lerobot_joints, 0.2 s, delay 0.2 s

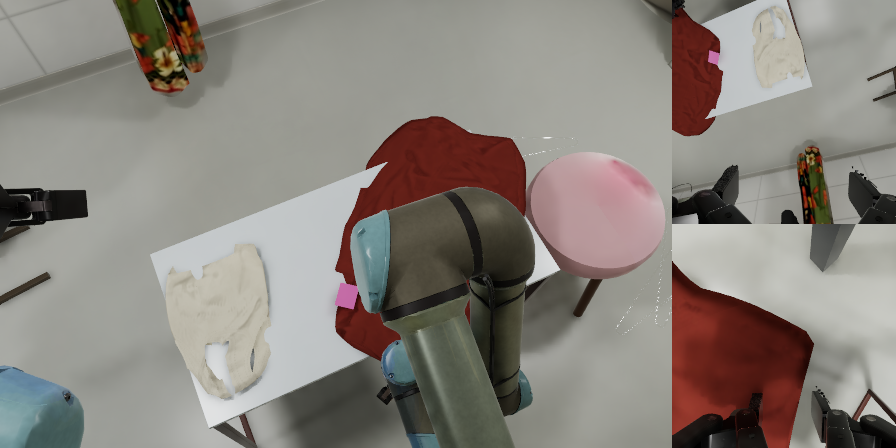R joints 106 -15 131 -211 -97 -30, 311 -107 28, 10 -10 -99, -71 69 -14, 43. L joints 72 -126 112 -104 -83 -16, 377 351 772, 47 -2 -88, 1 100 -2, 88. Camera 74 52 1335, 42 -3 -91, -6 -100 0
{"right_j1.pos": 106.1, "right_j2.pos": -15.0, "right_j3.pos": 131.4, "right_j4.pos": -211.0, "right_j5.pos": -97.5, "right_j6.pos": -29.6, "right_grip.pos": 49, "left_j1.pos": 71.6, "left_j2.pos": -125.8, "left_j3.pos": 111.7, "left_j4.pos": -103.6, "left_j5.pos": -83.1, "left_j6.pos": -15.6, "left_grip.pos": 100}

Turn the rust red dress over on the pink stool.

{"right_j1.pos": 105.9, "right_j2.pos": -14.2, "right_j3.pos": 130.8, "right_j4.pos": -211.4, "right_j5.pos": -97.4, "right_j6.pos": -29.7, "right_grip.pos": 49, "left_j1.pos": 71.6, "left_j2.pos": -125.8, "left_j3.pos": 111.7, "left_j4.pos": -103.6, "left_j5.pos": -83.1, "left_j6.pos": -15.6, "left_grip.pos": 100}
